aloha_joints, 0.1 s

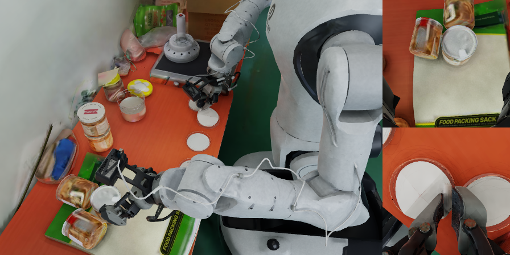R joints -48 -34 11 -121 -40 28 55, 289 -133 44, 28 23 -93, 64 -77 0, 8. L joints 88 -75 -113 -118 58 -25 -65, 454 352 233, 79 -20 -58, -24 -97 0, 120. Camera 250 700 892, 7 -65 -76, -99 -10 0
[1.539, -1.317, -1.965, -2.062, 1.005, -0.431, -1.128, 1.00, -0.839, -0.601, 0.194, -2.108, -0.698, 0.497, 0.959, 0.07]

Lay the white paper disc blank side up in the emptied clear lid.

[1.539, -1.317, -1.965, -2.062, 1.005, -0.431, -1.128, 1.00, -0.848, -0.605, 0.191, -2.092, -0.698, 0.494, 0.947, 0.00]
